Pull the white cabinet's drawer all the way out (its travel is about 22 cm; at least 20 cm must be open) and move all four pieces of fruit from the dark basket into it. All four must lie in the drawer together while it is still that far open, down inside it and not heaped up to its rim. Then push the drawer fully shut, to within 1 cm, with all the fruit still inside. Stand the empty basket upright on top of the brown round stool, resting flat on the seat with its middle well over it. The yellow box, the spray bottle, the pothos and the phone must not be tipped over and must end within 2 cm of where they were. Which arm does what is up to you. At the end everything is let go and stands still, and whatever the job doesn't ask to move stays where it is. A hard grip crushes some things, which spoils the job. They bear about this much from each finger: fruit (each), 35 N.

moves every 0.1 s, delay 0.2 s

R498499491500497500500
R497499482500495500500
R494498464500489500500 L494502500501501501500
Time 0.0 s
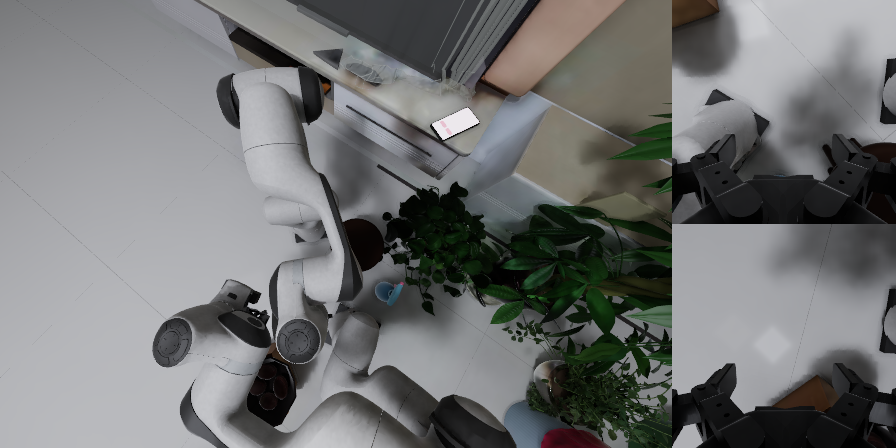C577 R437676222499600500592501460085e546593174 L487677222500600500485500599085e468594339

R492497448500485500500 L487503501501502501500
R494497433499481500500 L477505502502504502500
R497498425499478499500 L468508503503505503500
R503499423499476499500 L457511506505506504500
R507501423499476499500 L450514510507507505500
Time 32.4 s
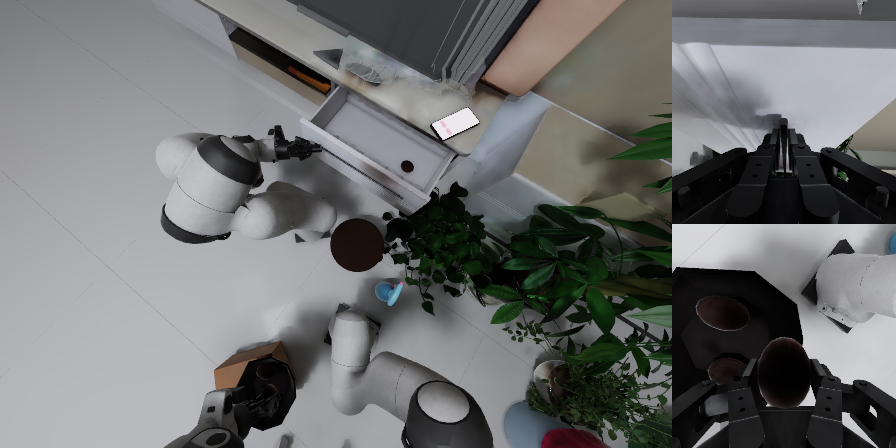C577 R454680161536593495592465521045e546593179 L487682369600503507502400503007e443593285

R534480595500535504500 L502501495
R537481594501537505500 L502501495
R537481592502539505500 L502501495
R540480589503542505500 L502501495
R541478588503544505500 L502501495
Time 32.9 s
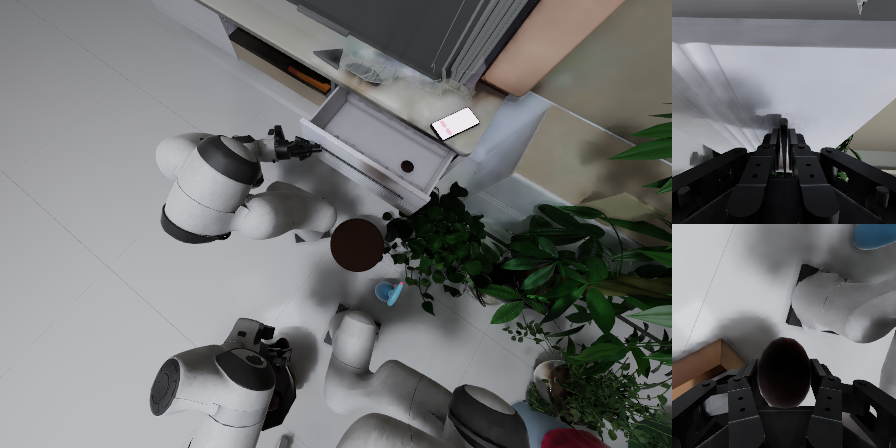C577 R464670197528594482593469482045e558600172 L487682369600503507502400503007e443593285

R545474585504546505500 L502501495
R548469584505548505500 L502501495
R552467582507548505500 L502501495
R554465582508548504500 L502501495
R554466583509545503500 L502501495
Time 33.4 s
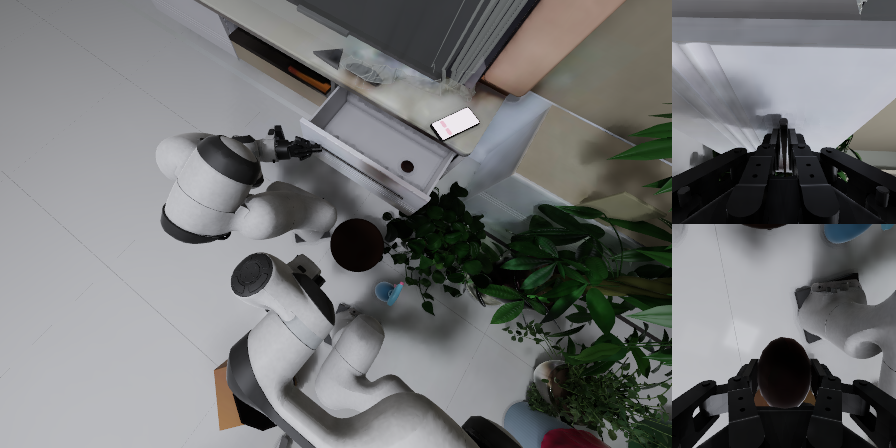C577 R481662231508597476570477432045e557604161 L487682369600503507502400503007e443593285

R552468587510543502500 L502501495
R551471590509538500500 L502501495
R551473593508535499500 L502501495
R550475596507531497500 L502501495
R551476599507529496500 L502501495
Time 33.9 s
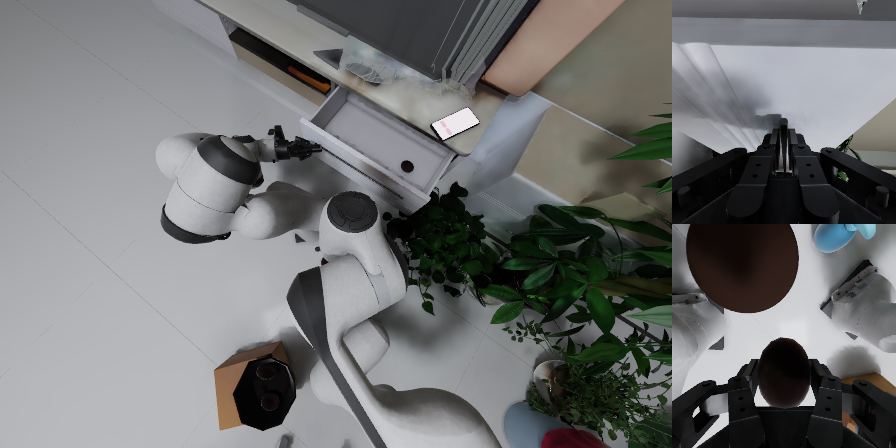C577 R503650260492599487524489403045e549600158 L487682369600503507502400503007e443593285

R551477601506527495500 L502501495
R551478602506525495500 L502501495
R552480603506524494500 L502501495
R551481604506523494500 L502501495
R549485605507523494500 L502501495
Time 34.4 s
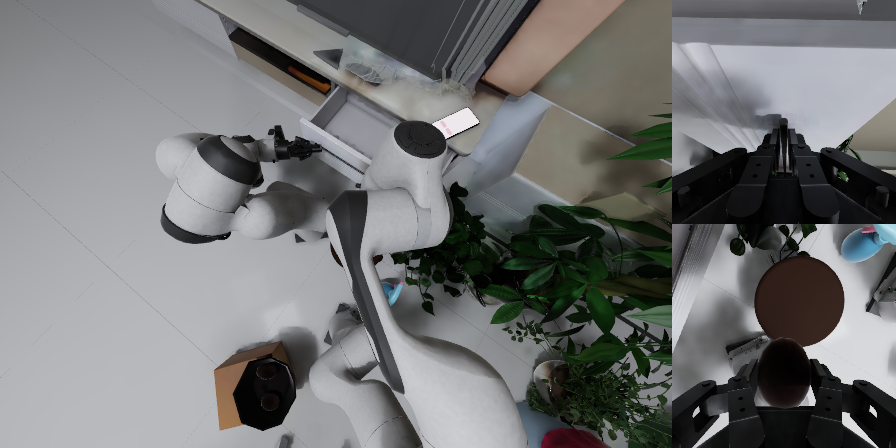C577 R524643292492600499488498401045e537590174 L487682369600503507502400503007e443593285

R547488607507522494500 L502501495
R545496605508521493500 L502501495
R545504602509520492500 L502501495
R541519594509517491500 L502501495
R539531587509515490500 L502501495
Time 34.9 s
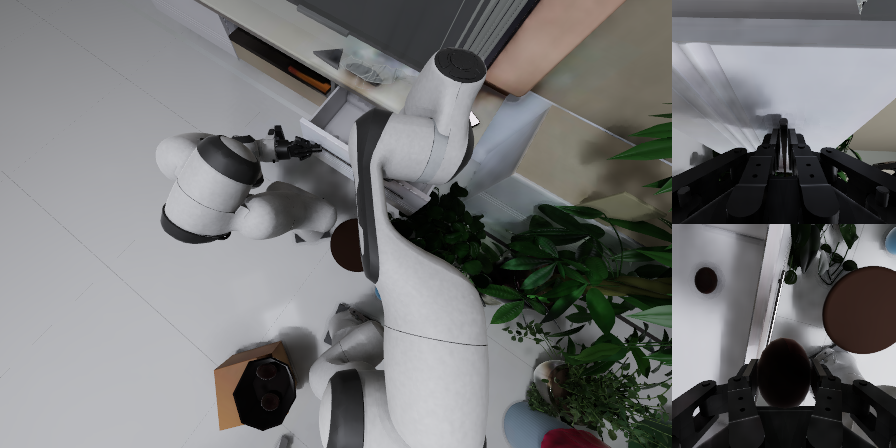C577 R543638325499600510460509409045e522587201 L487682369600503507502400503007e443593285

R533545573508511492500 L502501495
R528553561507509493500 L502501495
R522558548506506496500 L502501495
R518558539505504498500 L502501495
R514557532504503500500 L502501495
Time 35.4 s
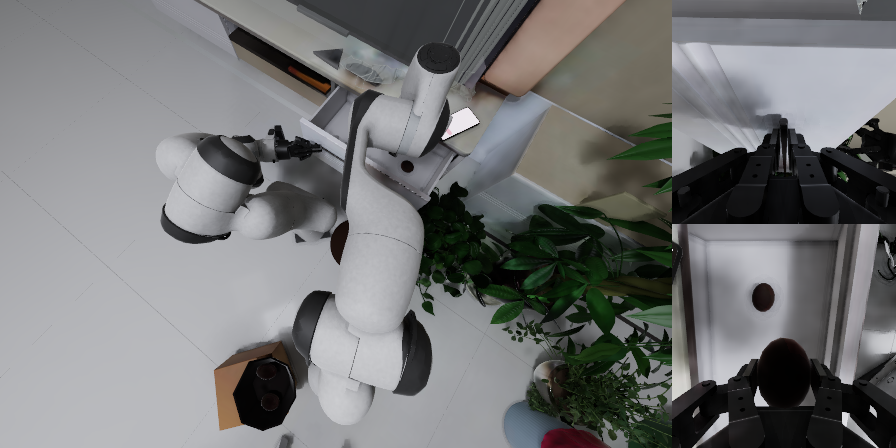C577 R555651350513598518447522418045e511593224 L487682369600503507502400503007e443593285

R512557527503501501500 L502501495
R510555523503500502500 L502501495
R509554521503499502500 L502501495
R508551519503498502500 L502501495
R507549518503498502500 L502501495
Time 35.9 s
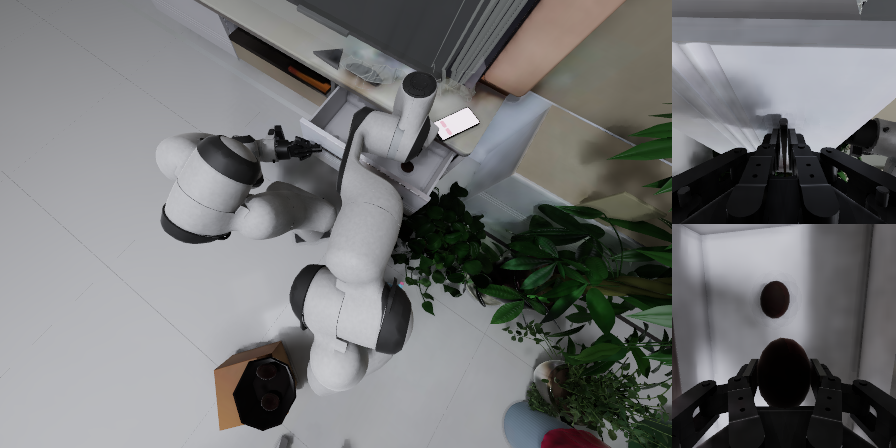C577 R560671359517597518444525421045e508600235 L487682369600503507502400503007e443593285

R507546517503498502500 L502501495
R507544516503497502500 L502501495
R506541515503497502500 L502501495
R506539514503497503500 L502501495
R505534512503498503500 L502501495
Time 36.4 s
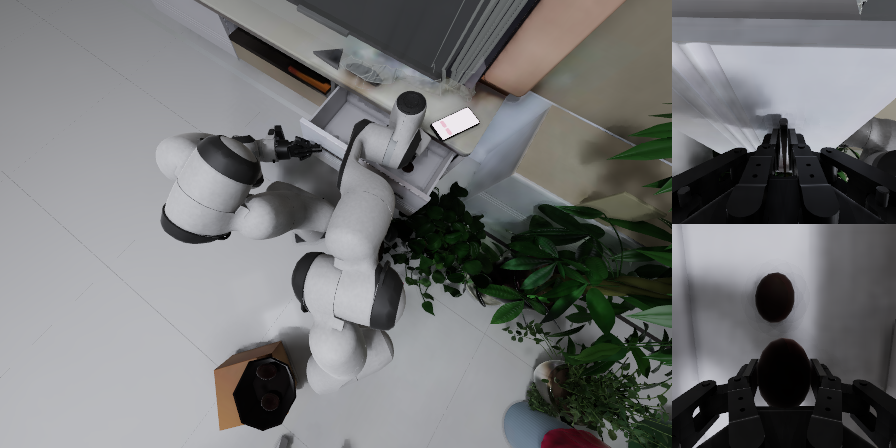C577 R563686363517597518444525421045e507605242 L487682369600503507502400503007e443593285

R505531511503498503500 L502501495
R504522510503498502500 L502501495
R503515509503498502500 L502501495
R501510508503498502500 L502501495
R501507507503498503500 L502501495
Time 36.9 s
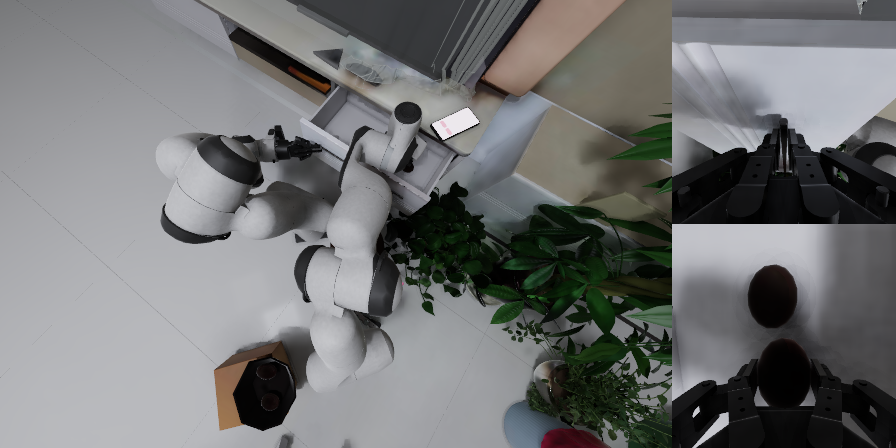C577 R564695365517597518444525421045e507609246 L487682369600503507502400503007e443593285

R501507507503498503500 L502501495
R501507507503498503500 L502501495
R501506506502498502500 L502501495
R501505504 L502501495
R500503503 L502501495
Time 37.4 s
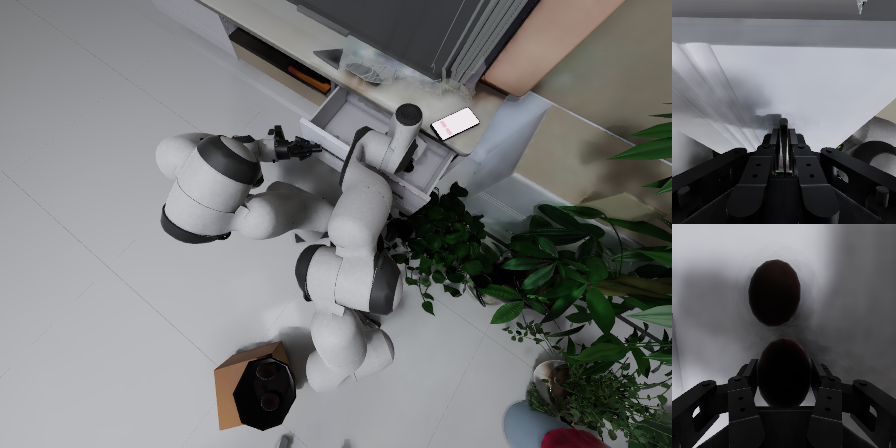C577 R564696366516597520444525421045e508609247 L487682369600503507502400503007e443593285

R500501502 L502501495
L502501495
L502501495
L502501495
L502501495
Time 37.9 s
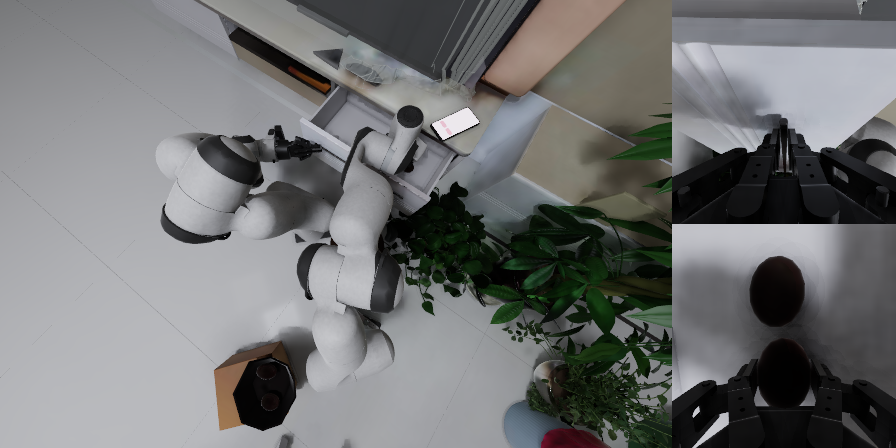C577 R564698366515597521445526421045e508610247 L487682369600503507502400503007e443593285

L502501495
L502501495
R500501499500500500513 L502501495
R500501500500500500513 L502501495
R498490497500500500510 L502501495
R496479494 L502501495
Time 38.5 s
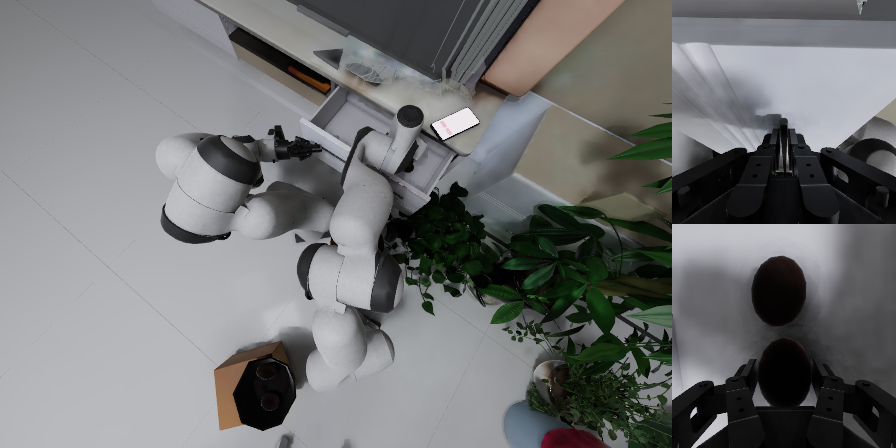C577 R564697367515597521445526421052e508610247 L487682369600503507502400503007e443593285

R493463489 L502501495
R491449483 L502501495
R486432473497500501500 L502501495
R483420465496500501500 L502501495
R480414458495500501500 L502501495
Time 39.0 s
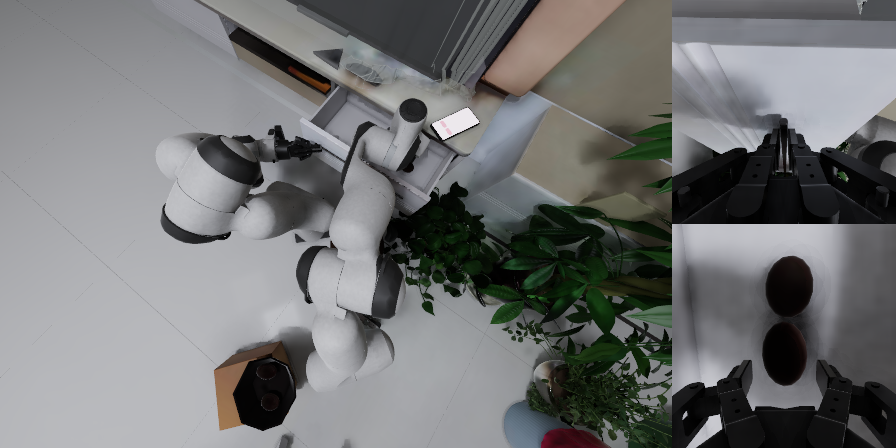C577 R563688367514596524446528420058e509607244 L487682369600503507502400503007e443593285

R478412453495499502500 L502501495
R475417446494498502500 L502501495
R474422441493497502500 L502501495
R471432432491494503500 L502501495
R469439426490491503500 L502501495
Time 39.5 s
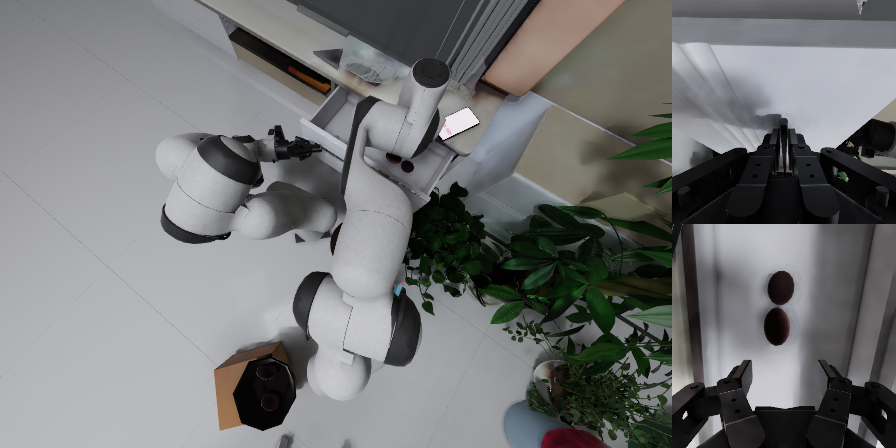C577 R556656357511597522450524417058e511596229 L487682369600503507502400503007e443593285

R465454418489487503500 L502501495
R463466412489482503500 L502501495
R458484406489476503500 L502501495
R456497402489471503500 L502501495
R454508400490467502505 L502501495
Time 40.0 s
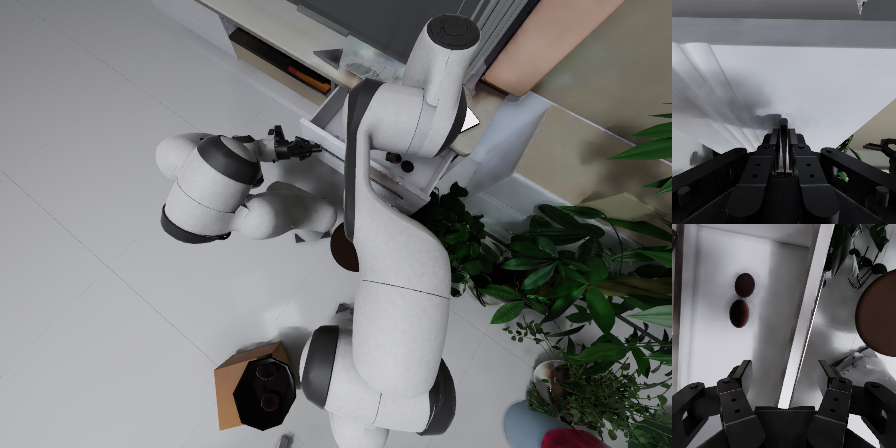C577 R544634334505599513463514408058e517588209 L487682369600503507502400503007e443593285

R454515399491464501505 L502501495
R454520400493461500500 L502501495
R455523401494459499500 L502501495
R456525402496457498500 L502501495
R458527403497456498500 L502501495
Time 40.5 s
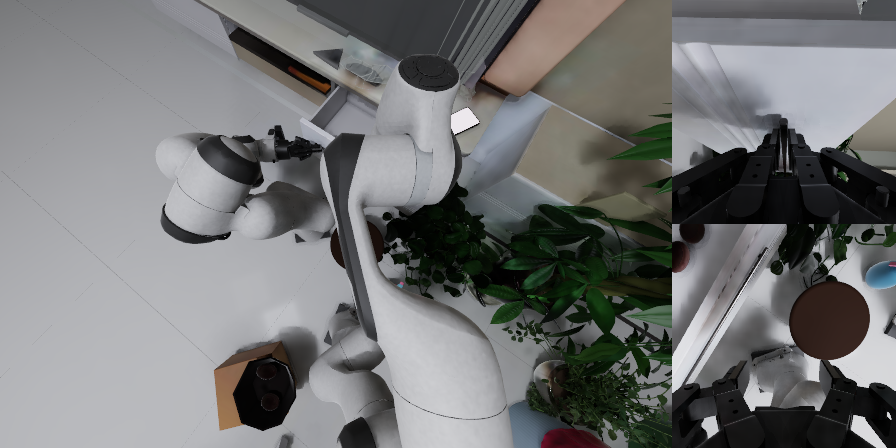C577 R526633303499600502505502400063e530587184 L487682369600503507502400503007e443593285

R459529405498455497500 L502501495
R461530407498454496500 L502501495
R462531409499454495500 L502501495
R462531411499454494500 L502501495
R463530413499454493500 L502501495
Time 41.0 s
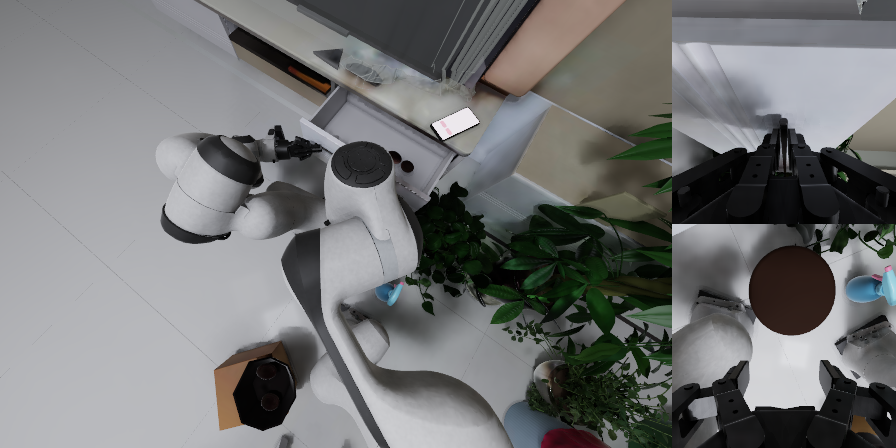C577 R506639272499600495558497418063e545595165 L487682369600503507502400503007e443593285

R463529414499454493500 L502501495
R462528415499455493500 L502501495
R461528415499455493500 L502501495
R462527416499455492500 L502501495
R463527418500455490500 L502501495
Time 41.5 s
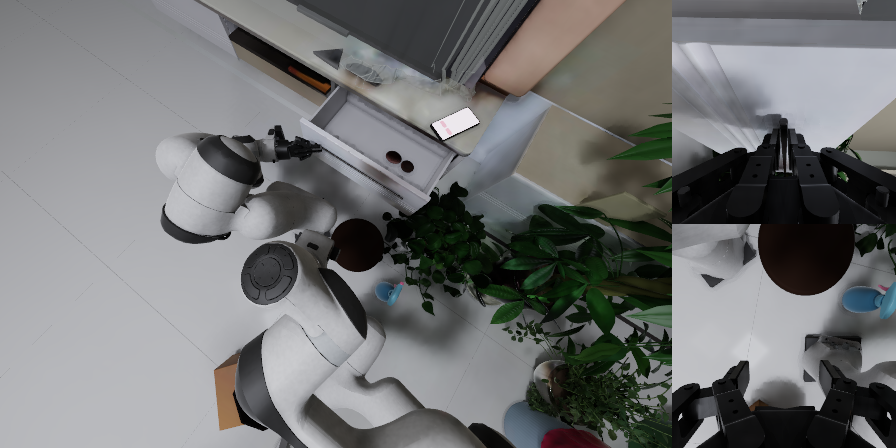C577 R487646242509600496593490465063e558606159 L487682369600503507502400503007e443593285

R465527420501456489500 L502501495
R466528421502456489500 L502501495
R468529423503456489500 L502501495
R467530425504455489500 L502501495
R466533427505455490500 L502501495
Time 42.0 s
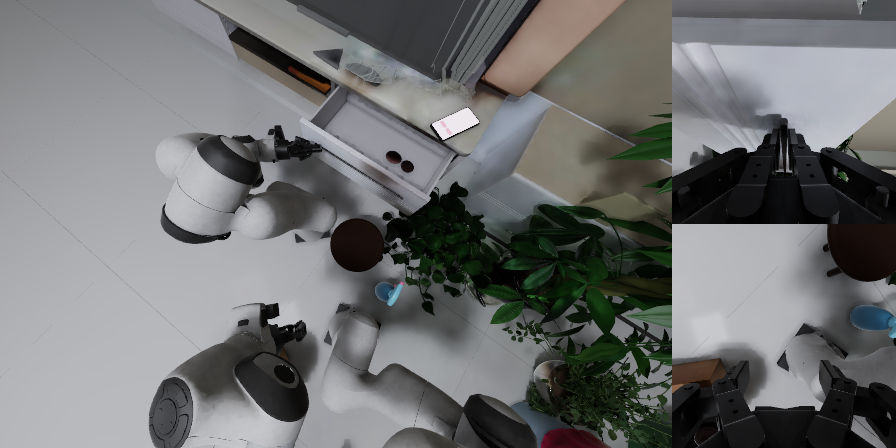C577 R470653210519598505596480522063e566608167 L487682369600503507502400503007e443593285

R465537428505455491500 L502501495
R467542429506455492500 L502501495
R469545429507455492500 L502501495
R473548431507456493500 L502501495
R476551433507457494500 L502501495
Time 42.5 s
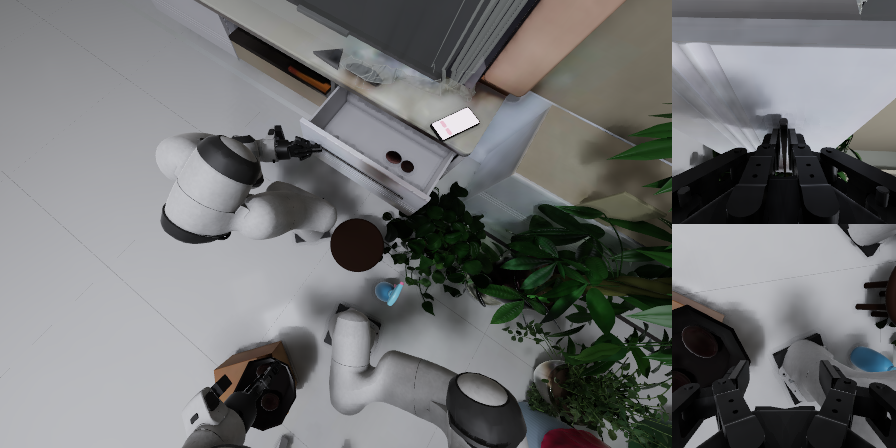C577 R456663180520595523565470570063e561602178 L487682369600503507502400503007e443593285

R480552441506461496500 L502501495
R483554449505465497500 L502501495
R490548473505476498500 L502501495
R495542494504485499500 L502501495
R497528508504492500500 L502501495
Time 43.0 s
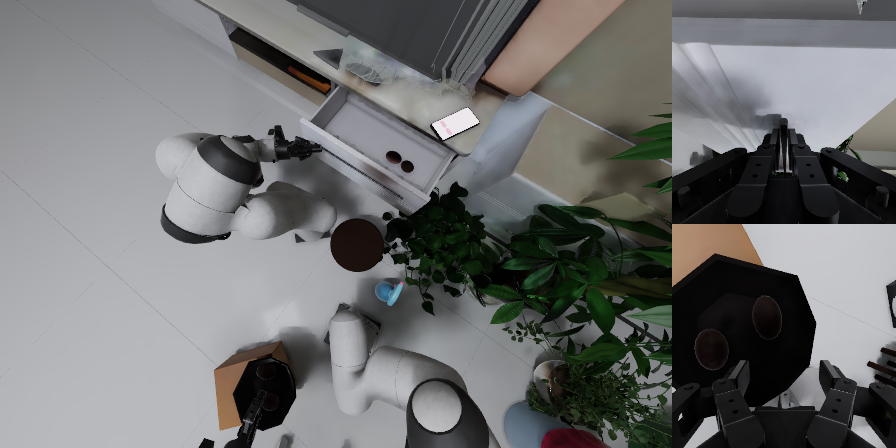C577 R447681154508593536521463591063e548593182 L487682369600503507502400503007e443593285

R498516513504495501500 L502501495
R499507512504497502500 L502501495
R499503511504498502500 L502501495
R499502511504498502500 L502501495
R499502511504498502500 L502501495
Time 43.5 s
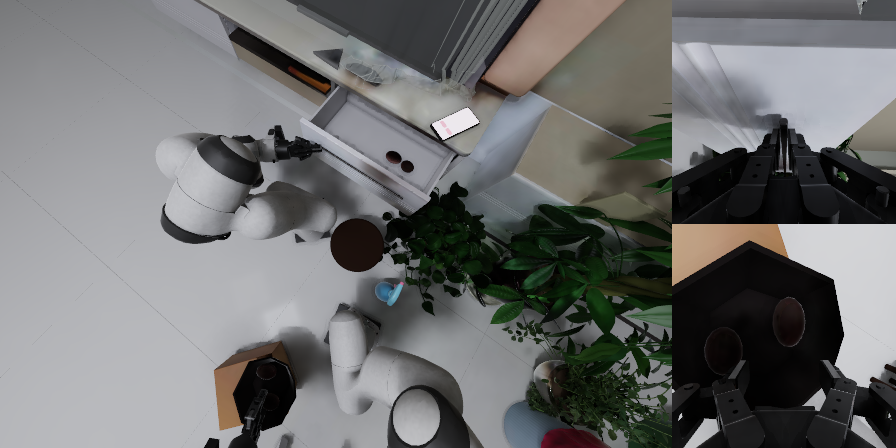C577 R446689152508593537512462592063e542591181 L487682369600503507502400503007e443593285

R500502509503499502500 L502501495
R501502506 L502501495
R501501504 L502501495
R501499502 L502501495
R501498501 L502501495
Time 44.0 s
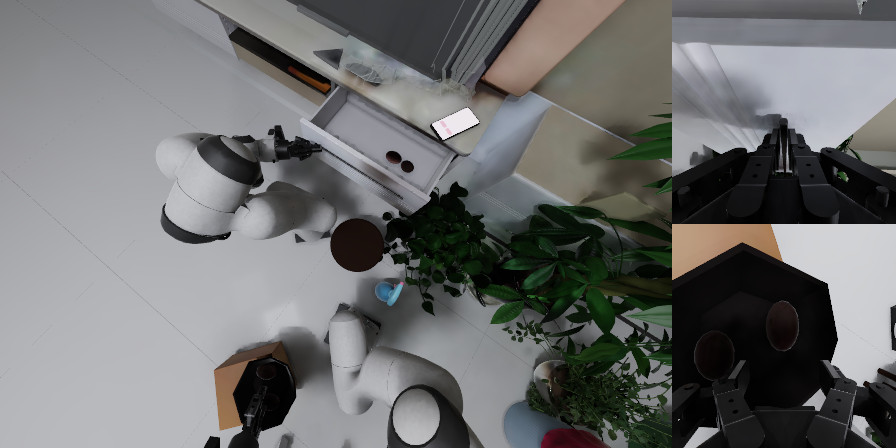C577 R446690154506591540510459591063e542591182 L487682369600503507502400503007e443593285

L502501495
L502501495
L502501495
L502501495
L502501495
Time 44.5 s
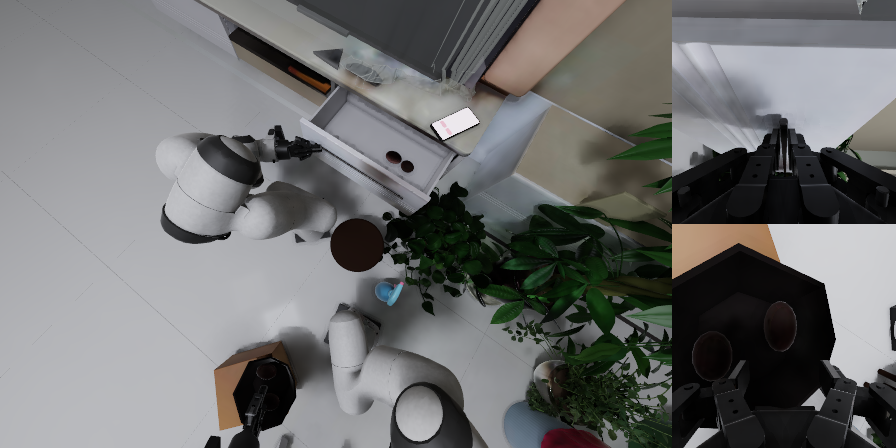C577 R446690155505591540511460591063e543591182 L487682369600503507502400503007e443593285

L502501495
R498510503500500500487 L502501495
R496520506501500500487 L502501495
R492534510501499501490 L502501495
R490544514 L502501495
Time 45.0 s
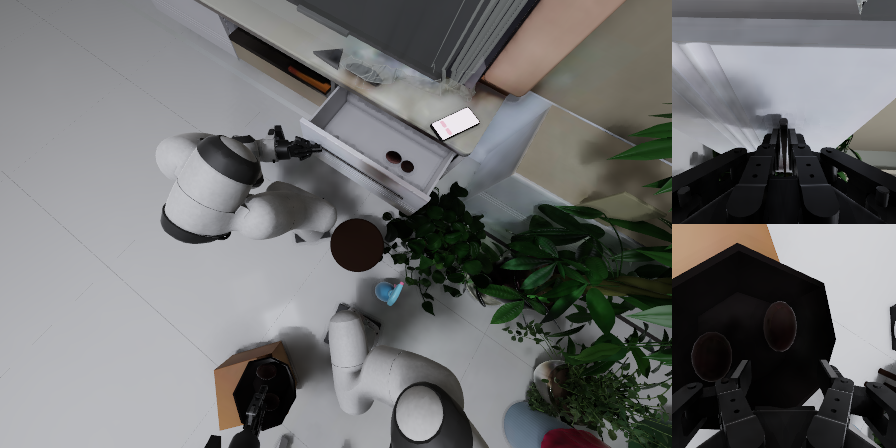C577 R446690155505592540512460591055e543591182 L487682369600503507502400503007e443593285

R490543513 L502501495
R491538512 L502501495
R491530510 L502501495
R491524508 L502501495
R492521508 L502501495
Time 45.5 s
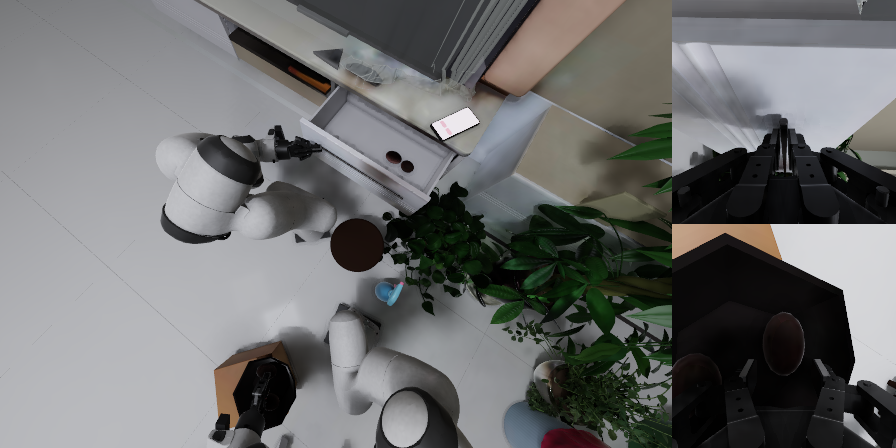C577 R444703160503591541511459591049e538589181 L487682369600503507502400503007e443593285

R492520508 L502501495
R494515505 L502501495
R495510503 L502501495
R495505500 L502501495
R495502500 L502501495
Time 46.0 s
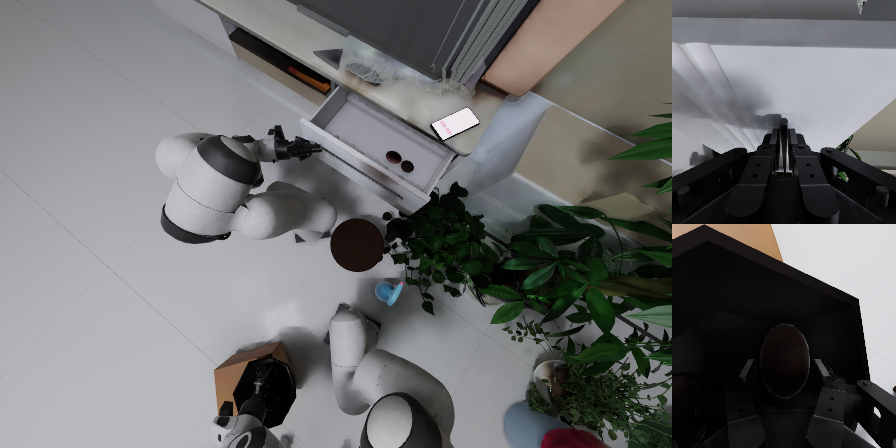C577 R443710163504591540511459591049e532588180 L487682369600503507502400503007e443593285

R495502500 L502501495
R496501499 L502501495
R497501499 L502501495
R498500498 L502501495
R498499498 L502501495
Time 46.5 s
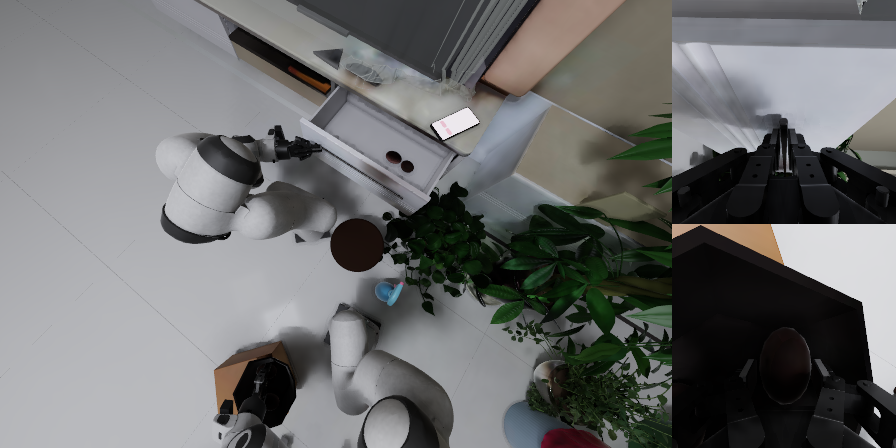C577 R442711163503591541511459591049e531588179 L487682369600503507502400503007e443593285

R499499499 L502501495
L502501495
L502501495
L502501495
L502501495
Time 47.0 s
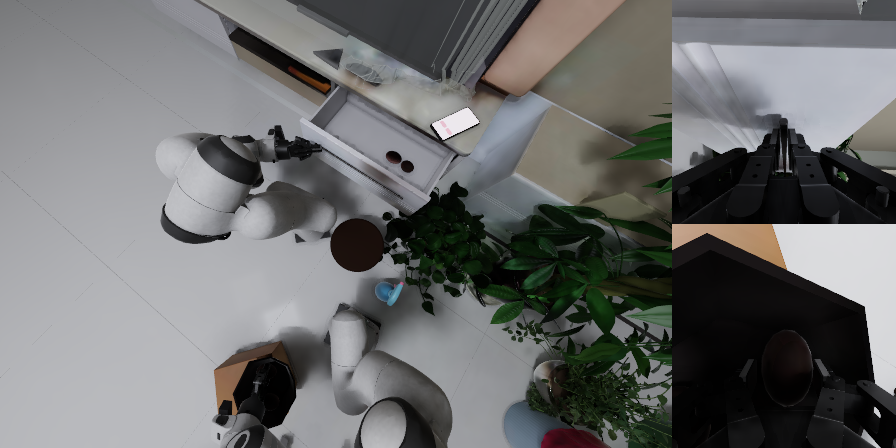C577 R442711163504591541511459591049e530587178 L487682369600503507502400503007e443593285

R501500501501500500493 L502501495
R501501501501500500493 L502501495
R501501500501500500495 L502501495
L502501495
R501492498 L502501495
R501483496 L502501495
R501467495 L502501495
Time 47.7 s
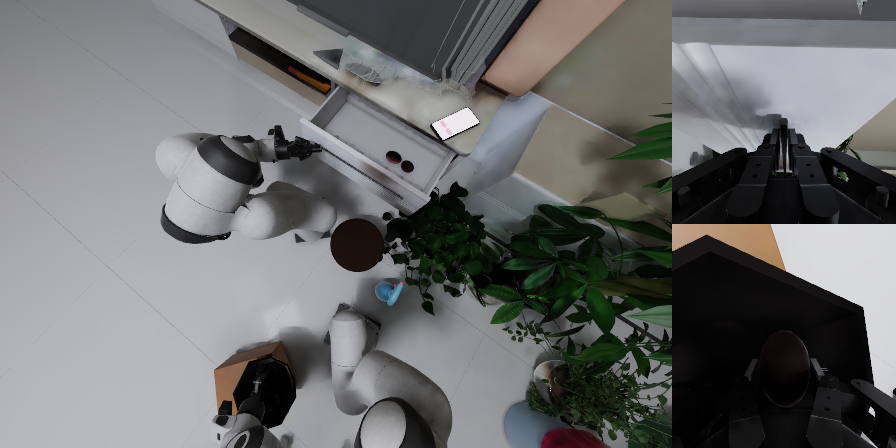C577 R441711163503591541511458590043e531587178 L487682369600503507502400503007e443593285

R502453495 L502501495
R504442495 L502501495
R506437496 L502501495
R508445497497499499500 L502501495
R510456497496499498500 L502501495
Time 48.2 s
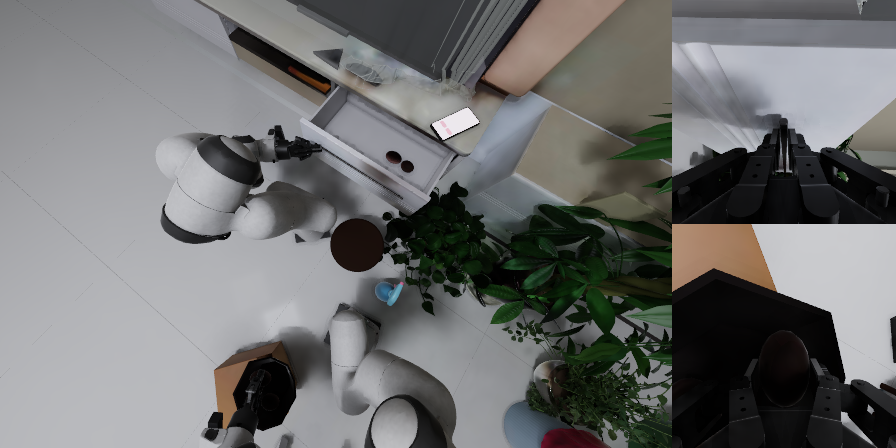C577 R439700162503590544513456589043e535588179 L487682369600503507502400503007e443593285

R511473497496499497500 L502501495
R511487497496498497500 L502501495
R511495497496498496500 L502501495
R511498497496498496500 L502501495
R511498497496499496500 L502501495
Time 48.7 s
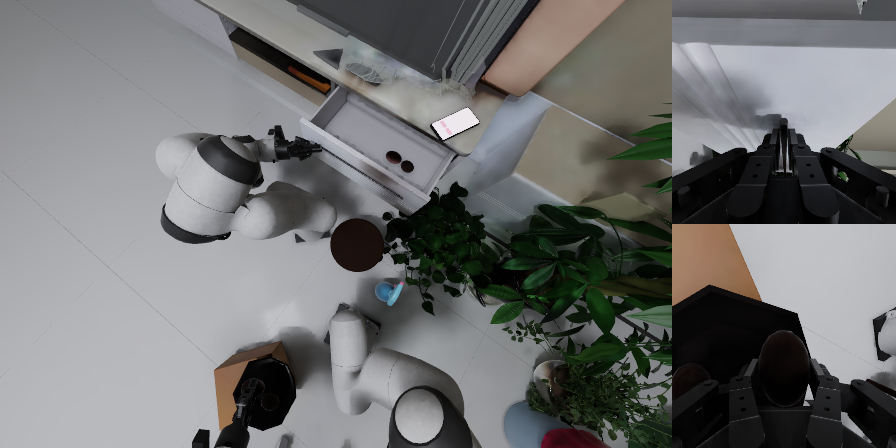C577 R439687162501589545514456589043e542591181 L487682369600503507502400503007e443593285

R511498496496499496500 L502501495
R509498497497499497500 L502501495
R506498498 L502501495
R503498499 L502501495
L502501495
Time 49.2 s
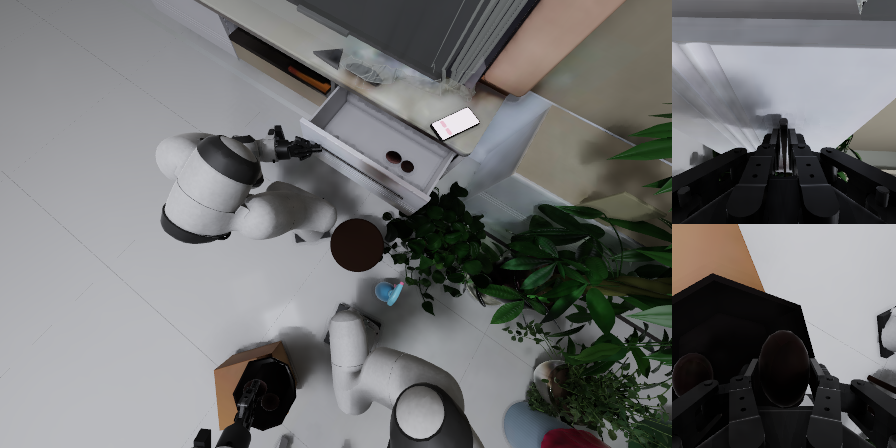C577 R441687161504591542512458590043e542591181 L487682369600503507502400503007e443593285

L502501495
R500501501 L502501495
R500502501 L502501495
R500502501 L502501495
L502501495
L502501495
L502501495
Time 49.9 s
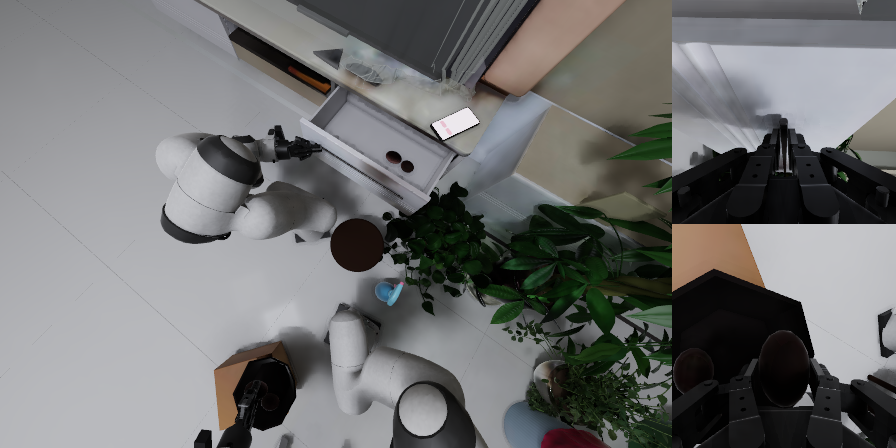C577 R442686161504591542511458590043e544591182 L487682369600503507502400503007e443593285

L502501495
L502501495
R501492507499504501500 L502501495
R503484514498507501500 L502501495
R509477533496516502500 L502501495
R514473549494524503500 L502501495
R522473570492535505500 L502501495
R529475584491543507500 L502501495
R537478592491549509500 L502501495
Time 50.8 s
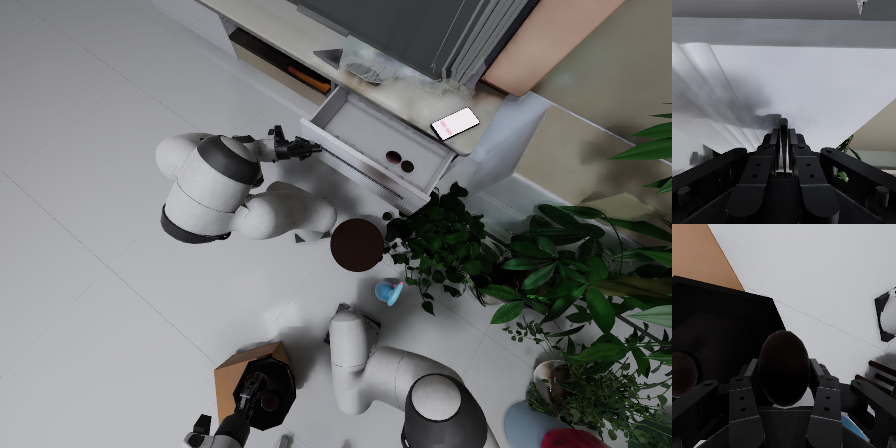C577 R444681170510592537525462589043e549593183 L487682369600503507502400503007e443593285

R542479595492552511500 L502501495
R549478593494554512500 L502501495
R554477592497555512500 L502501495
R562473588501555511500 L502501495
R567470584503555510500 L502501495
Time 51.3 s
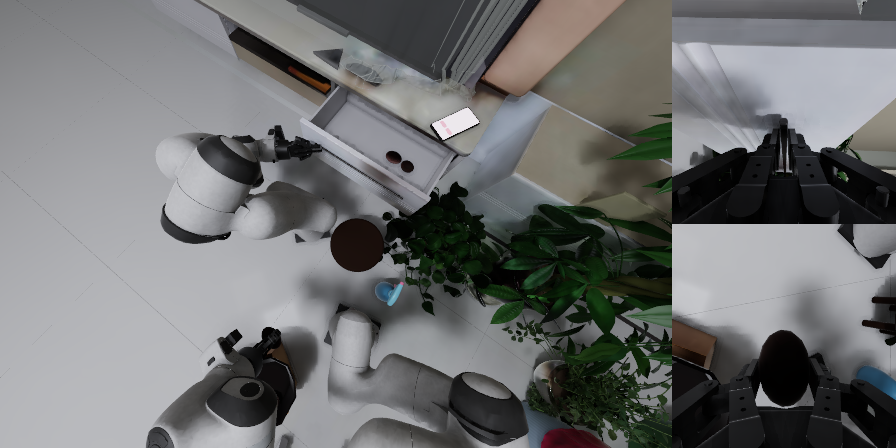C577 R456672204517597514575478562043e563603176 L487682369600503507502400503007e443593285

R572466578505555509500 L502501495
R574462576507555508500 L502501495
R574460576508556507500 L502501495
R573459578508556505500 L502501495
R569460583508557503500 L502501495
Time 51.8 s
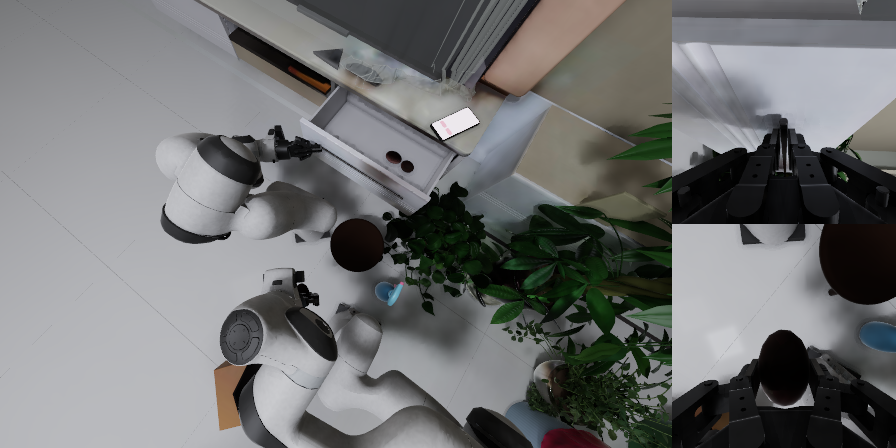C577 R480662234509599505600491500043e566613158 L487682369600503507502400503007e443593285

R565461588508557502500 L502501495
R558464596508557501500 L502501495
R553467603508557500500 L502501495
R550470608508557498500 L502501495
R548471612508557497500 L502501495
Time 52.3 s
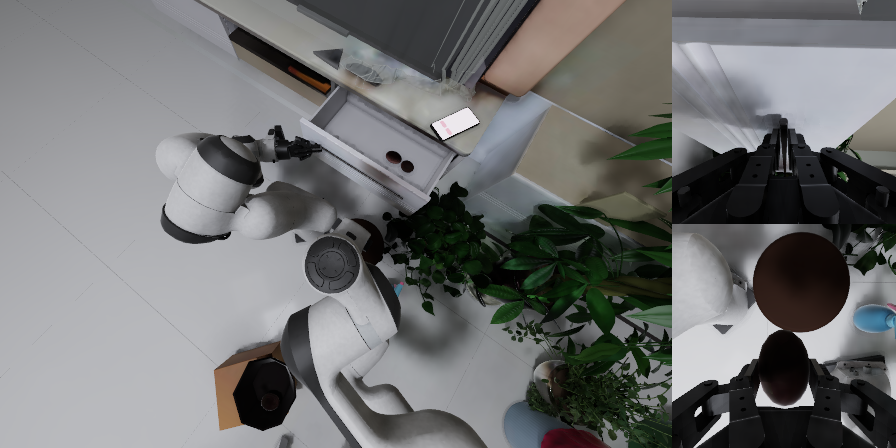C577 R504649262502600509577504437043e554608151 L487682369600503507502400503007e443593285

R546474614507556495500 L502501495
R546475616507555494500 L502501495
R544478618507554494500 L502501495
R541480619507553495500 L502501495
R537486620507550496500 L502501495
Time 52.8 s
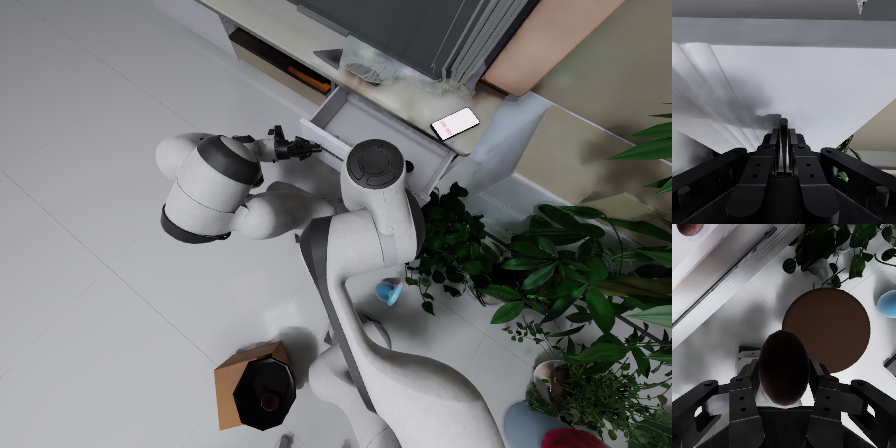C577 R521640297508598515521513403043e536591170 L487682369600503507502400503007e443593285

R534491620507547497500 L502501495
R530501617507540499500 L502501495
R527509614507534500500 L502501495
R523523605507526501500 L502501495
R520534596507519502500 L502501495
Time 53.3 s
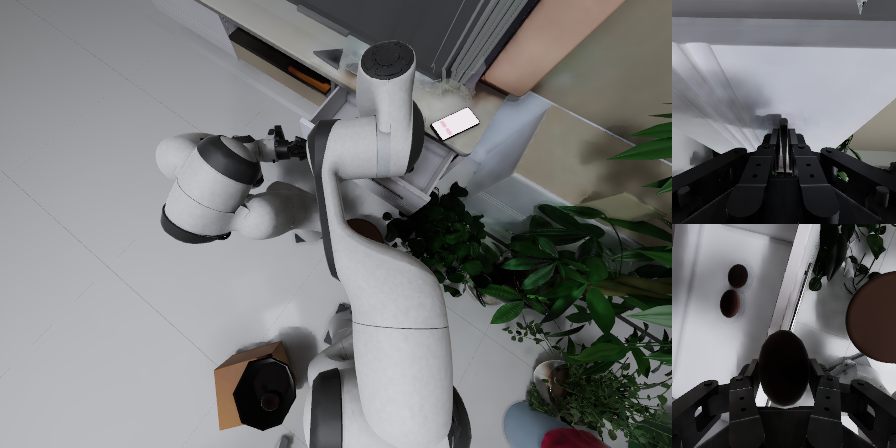C577 R533637334516597516465520408043e518587203 L487682369600503507502400503007e443593285

R516546580506513501500 L502501495
R515553567505509501500 L502501495
R513556553504506501500 L502501495
R511556543503504501500 L502501495
R510554535503503500500 L502501495
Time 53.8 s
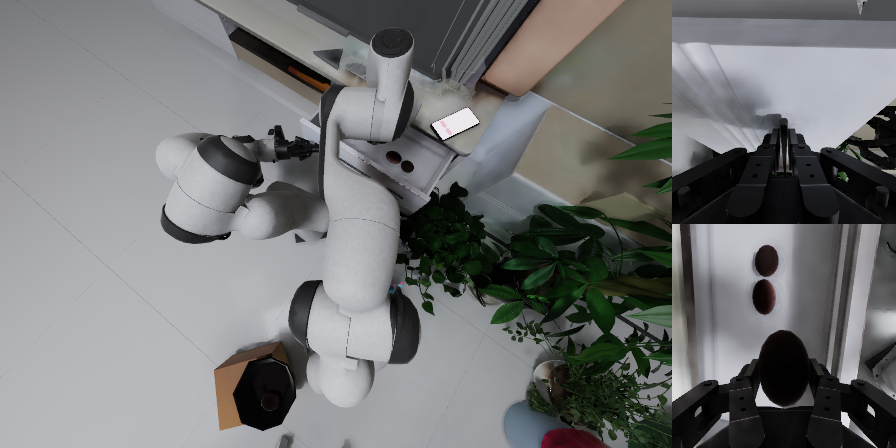C577 R539652361515597519448524418043e509597230 L487682369600503507502400503007e443593285

R509552530 L502501495
R507550526 L502501495
R507550523 L502501495
R506548520 L502501495
R506547518 L502501495
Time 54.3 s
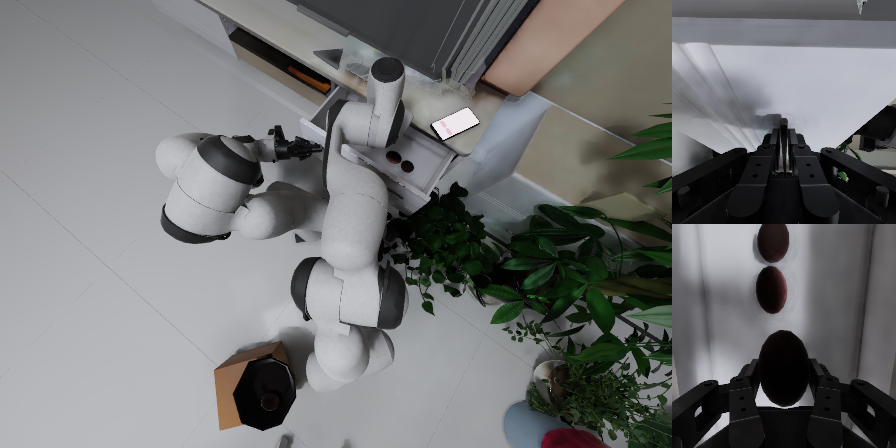C577 R543671370516597519444525421043e508604241 L487682369600503507502400503007e443593285

R506544516 L502501495
R505542515 L502501495
R504540514 L502501495
R504538514 L502501495
R503533513 L502501495
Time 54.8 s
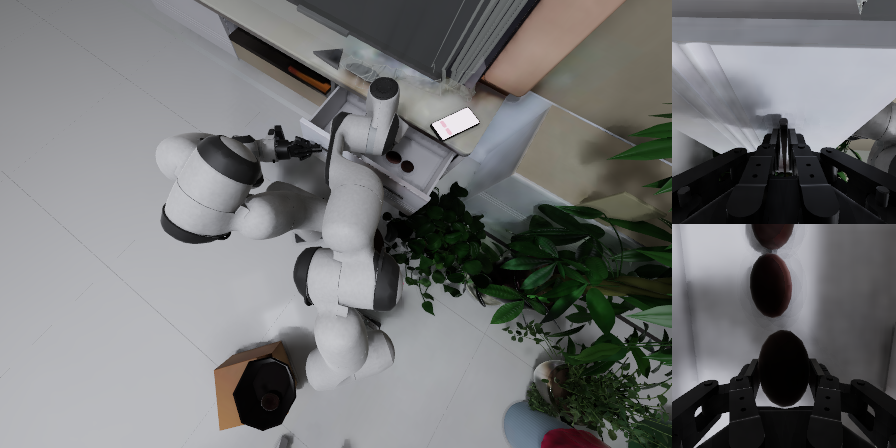C577 R546686374516597519444525421043e507609247 L487682369600503507502400503007e443593285

R503530512 L502501495
R501521510 L502501495
R500514509 L502501495
R499508508 L502501495
R499505508 L502501495
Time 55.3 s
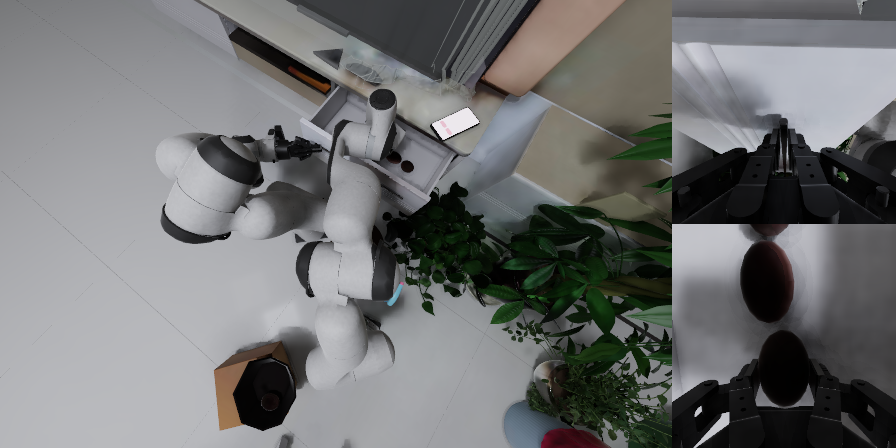C577 R547696376516597519444525421043e508613250 L487682369600503507502400503007e443593285

R499505508 L502501495
R499505507 L502501495
R499505506 L502501495
R500504505 L502501495
R500503504 L502501495
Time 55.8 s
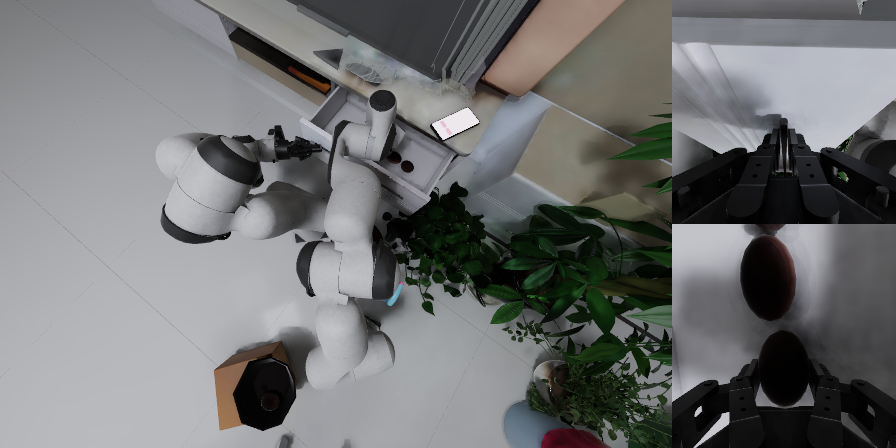C577 R547697377515597520444526421043e508614251 L487682369600503507502400503007e443593285

R500501503 L502501495
L502501495
L502501495
L502501495
L502501495
